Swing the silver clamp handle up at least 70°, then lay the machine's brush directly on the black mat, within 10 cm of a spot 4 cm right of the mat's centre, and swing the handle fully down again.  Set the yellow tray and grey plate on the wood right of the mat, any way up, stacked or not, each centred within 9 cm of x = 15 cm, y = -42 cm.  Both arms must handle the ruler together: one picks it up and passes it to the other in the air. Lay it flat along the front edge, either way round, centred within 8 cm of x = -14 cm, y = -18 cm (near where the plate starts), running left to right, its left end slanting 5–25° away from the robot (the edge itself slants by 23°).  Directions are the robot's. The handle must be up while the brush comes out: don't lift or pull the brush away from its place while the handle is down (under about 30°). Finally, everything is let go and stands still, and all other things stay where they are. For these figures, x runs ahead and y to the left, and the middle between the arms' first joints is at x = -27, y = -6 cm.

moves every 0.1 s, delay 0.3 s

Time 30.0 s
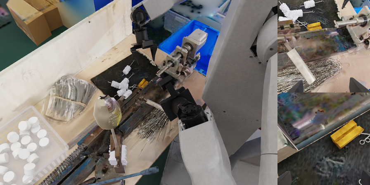C555 R508710439522579443406501466075e592631507 L527673366479561576584471546050e549623217

R483509482502477502500
R487509485502481501500
R491507487501485501500
R495506493500489501500e480494495
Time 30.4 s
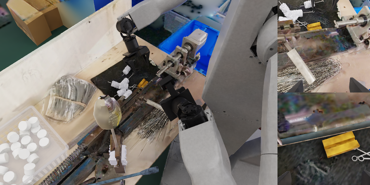C555 R502714432538580454422501438075e576637500 L527673366479561576584471546050e549623217

R498506498500492501500e484490499
R495500502500496501500
R492495502
R495496501
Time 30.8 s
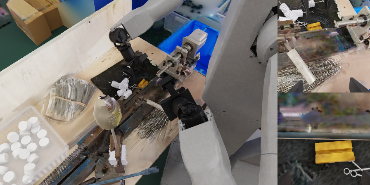C555 R502719428547581464437503423075e567638495 L527673366479561576584471546050e549623217

hold
hold
hold
R502508494500499501500
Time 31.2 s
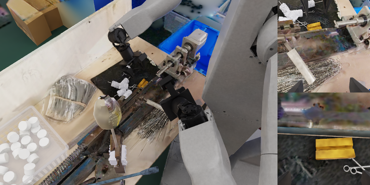C555 R500718428546581465438502422075e565637495 L527673366479561576584471546050e549623217

R505516486
R511524482499498501500
R514527481
R516524487e500507495
R512518491e499504497
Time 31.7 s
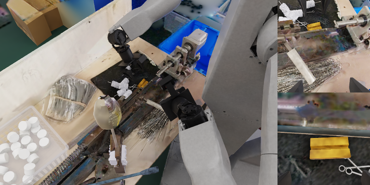C555 R499721426545583465439500421075e564638494 L527673366479561576584471546050e549623217

R504508497
R497501500
R497499500
hold
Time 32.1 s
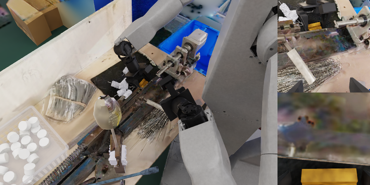C555 R507730420547581466440501420075e565641492 L527673366479561576584471546050e549623217

hold
hold
R500500500500500500460
R500500500500499500460
R500500500500500500460
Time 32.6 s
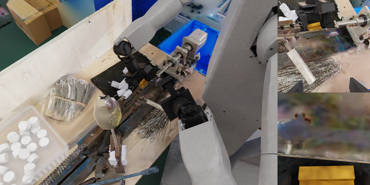C555 R506730420546582465440500420075e565641491 L527673366479561576584471546050e549623217

R500500500500500500460
R500500500500500500460
R500500500500500500460
R496487504500501500490 L499498501499504502500
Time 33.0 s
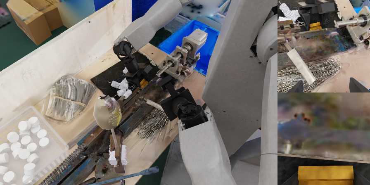C555 R506730420546582465440500420054e565641491 L527673366479561576584471546050e549623217

R492474508500502500490 L498495502497507504500
R489463525500510501490 L495491502495512507500
R488460541500518501490 L494488503494515508500
R502473559501522500490 L493486503494516509500
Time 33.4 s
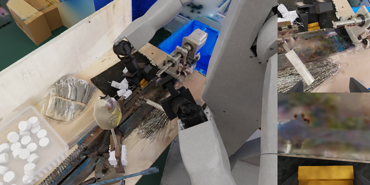C555 R505728420546581465439500420054e565640493 L528672366482561577586472543050e548623217

R513488564502523499490 L492486503494515509500
R515497544501515499490 L495491503497509506500
R521500539500514498490 L495490504497509506500
R515500522499510499490 L499495502497507503500
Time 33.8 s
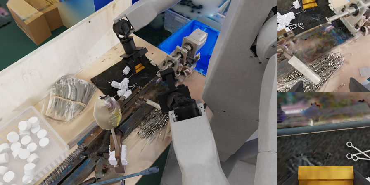C555 R500714436535582455423498436054e573632502 L526669367491567574595484526050e543623219

R518498533500514499490 L496491503497509505500
R513498527500511500490 L497493503499506504500
R521500533500514499490 L496492504498507504500e485498505
R519502523500510499490 L498496503498504503500e487496504
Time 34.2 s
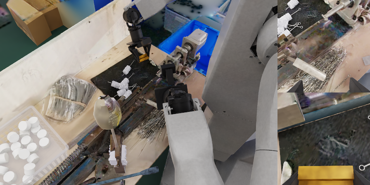C555 R506713451526582449411499454054e588625509 L524666367496571570599493513050e538623220

R526502529500514499490 L497494502497507504500
R519501524500511499490 L493493502499504504500
R529508530500515499490 L495495502499503503500
R537517536500519499490 L500498501498504502500
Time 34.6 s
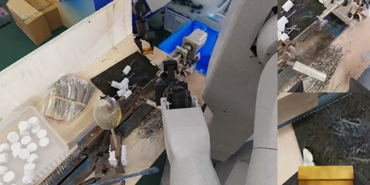C555 R511712460518582445405499467054e597621513 L525665367499573569600495506050e535623222

R534529526500515498490 L500498501499504501500e491496502
R526539513501507497490 L498497502e492494501
R507533497 L498498501
R500522490 L498499500
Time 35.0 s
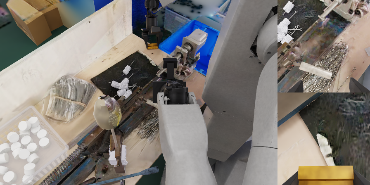C555 R523717474504582442400499491054e609617515 L524663368500574567600500500050e532622223

R500515495
R500511500
R501506501 Le495495500
R501502500 Le495495500
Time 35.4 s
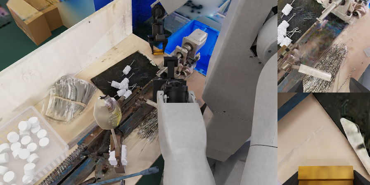C555 R526728472505581442400500492054e610619514 L524662368501574567600500499050e530622223

L498498500
L496498501
L502502500
L503501500
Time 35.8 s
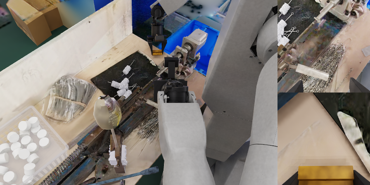C555 R525729473504582443400500493054e609620514 L524662368501574567600499499050e529621223

hold
hold
hold
hold
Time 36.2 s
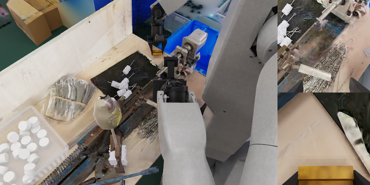C555 R525729473504582442400500493054e609620514 L524662368501574567600500499050e529620223

hold
R500500500500500500517
R500500500500500499517
R500500500500500500516
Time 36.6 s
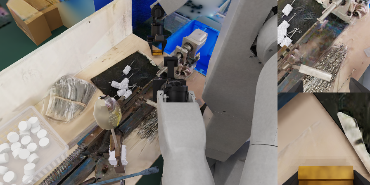C555 R525729473504582442400500493054e609620514 L524662368501574567600500499050e529620223

hold
hold
hold
hold
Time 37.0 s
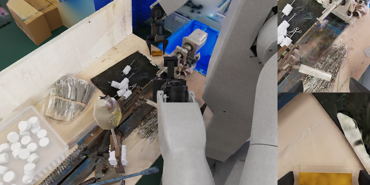C555 R525729473504582442400499493069e609620514 L524662368501574567600500499050e529620223

R500486500
R500471500501498500500
R501451501501495500500
R496437504502494501500
R495430504502493502500
R498432502503491502500
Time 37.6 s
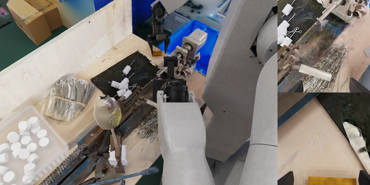C555 R527724471507581442401501489069e611617515 L524662368501574567600500499050e529620223

R505439492503486501500
R509443482503481502500
R512459471503478503500
R514472465503477503500
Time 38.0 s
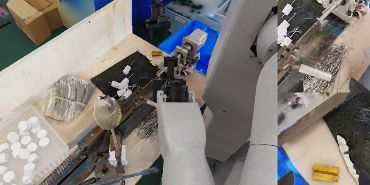C555 R527695472514583447403500474069e616607517 L524662368501574567600500499050e529620223

R518486461503477502500
R518493458502476502500
R520498456502475502500
R519500456502476503500
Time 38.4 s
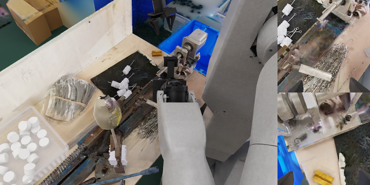C555 R531682462525586456414499449069e616604518 L524662368501574567600500499050e529620223

R520499455501476503500
R520499456501476503500
R520500455501476503500
R521500454501476504500
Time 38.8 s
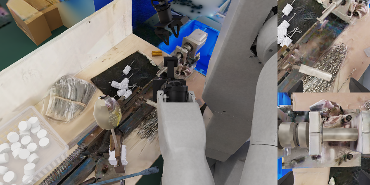C555 R539681445535589470435499424069e609608517 L524662368501574567600500499050e529620223

R521500453500475504500
R521500453500475504500
R521502453500476504500e456519487
R522504452500476504500e452519484
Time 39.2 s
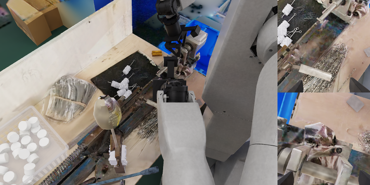C555 R548681427538592486468499405069e598616514 L524662368501574567600500499050e529620223

R519515455501475506500
R514524455501475507500
R521544459500478504500e470543468
R523558464500480502500e484547467
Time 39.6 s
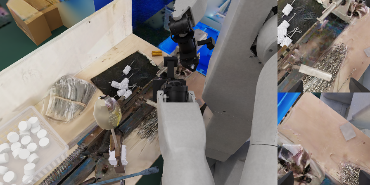C555 R557684412536593498496499400069e586624509 L524662368501574567600500499050e529620223

R517552476501487501500
R511541485500493500500
R507530494500497500500
R502523497e514518491
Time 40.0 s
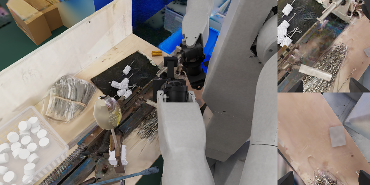C555 R563701399528595509524503403069e576638499 L524662368501574567600500499050e529620223

R502512498e513513494
R506506498
R506502499
hold
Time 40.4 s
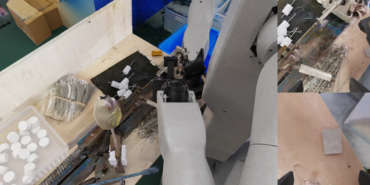C555 R563712397526596511528503404069e578645495 L524662368501574567600500499050e529620223

hold
hold
hold
R503508500500501500484
